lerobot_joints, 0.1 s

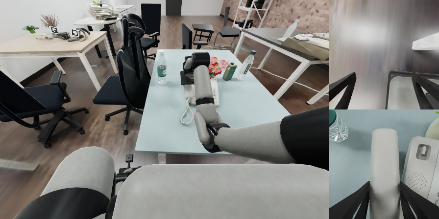R joints -17 -21 -5 -102 -17 87 -2, 655 -73 96, 62 4 -78, 7 -100 1, 45. L joints 34 17 6 -93 7 31 -4, 303 273 -368, 42 4 -91, 9 -100 0, 89. Torso joints 496. Base. Camera 63 58 478, 69 0 -72, 0 -100 0
{"right_j1.pos": -17.1, "right_j2.pos": -21.3, "right_j3.pos": -4.9, "right_j4.pos": -102.2, "right_j5.pos": -17.4, "right_j6.pos": 86.9, "right_j7.pos": -2.2, "right_grip.pos": 50, "left_j1.pos": 34.3, "left_j2.pos": 17.0, "left_j3.pos": 6.2, "left_j4.pos": -93.0, "left_j5.pos": 6.6, "left_j6.pos": 31.3, "left_j7.pos": -3.8, "left_grip.pos": 99, "t1.pos": 496.0, "forward.pos": 0.0, "left.pos": 0.0, "turn_left.pos": 0.0}

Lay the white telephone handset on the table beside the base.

{"right_j1.pos": -20.5, "right_j2.pos": -20.9, "right_j3.pos": -5.7, "right_j4.pos": -95.6, "right_j5.pos": -16.3, "right_j6.pos": 86.4, "right_j7.pos": -4.6, "right_grip.pos": 0, "left_j1.pos": 34.3, "left_j2.pos": 17.0, "left_j3.pos": 6.2, "left_j4.pos": -93.0, "left_j5.pos": 6.6, "left_j6.pos": 31.3, "left_j7.pos": -3.8, "left_grip.pos": 99, "t1.pos": 496.0, "forward.pos": -0.1, "left.pos": -0.2, "turn_left.pos": 0.0}
